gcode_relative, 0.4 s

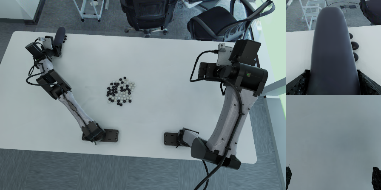R 274 -282 326, 50 -3 -86, -4 -100 1, 94. L 582 618 20, 91 -6 -40, -9 -100 -5, 52. Camera -28 -6 886, 31 1 -95, 6 -100 1

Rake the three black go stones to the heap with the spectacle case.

T2 G91 G1 X-2.3 Y-53.5 Z-0.8 A-0.2 B0.5 C-12.3 S49.9
